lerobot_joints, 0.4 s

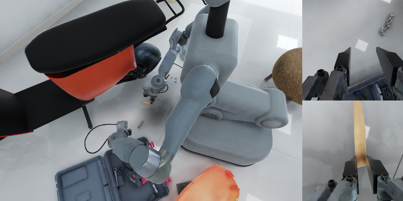R joints -33 63 -59 93 106 -17 65, 267 -34 47, 13 2 -99, 13 -99 0, 14. L joints 6 -20 76 -87 -36 -1 31, 360 275 149, 13 -51 -85, -97 -25 0, 36. Camera 94 626 1244, 13 -49 -86, -96 -27 1
{"right_j1.pos": -32.5, "right_j2.pos": 63.0, "right_j3.pos": -59.1, "right_j4.pos": 92.8, "right_j5.pos": 106.0, "right_j6.pos": -17.0, "right_j7.pos": 65.4, "right_grip.pos": 14, "left_j1.pos": 5.9, "left_j2.pos": -20.5, "left_j3.pos": 76.3, "left_j4.pos": -86.9, "left_j5.pos": -36.2, "left_j6.pos": -1.2, "left_j7.pos": 30.6, "left_grip.pos": 35}

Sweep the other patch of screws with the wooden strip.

{"right_j1.pos": -36.1, "right_j2.pos": 53.7, "right_j3.pos": -60.8, "right_j4.pos": 100.6, "right_j5.pos": 100.0, "right_j6.pos": -18.6, "right_j7.pos": 62.1, "right_grip.pos": 0, "left_j1.pos": 5.9, "left_j2.pos": -20.5, "left_j3.pos": 76.3, "left_j4.pos": -86.9, "left_j5.pos": -36.2, "left_j6.pos": -1.2, "left_j7.pos": 30.6, "left_grip.pos": 35}
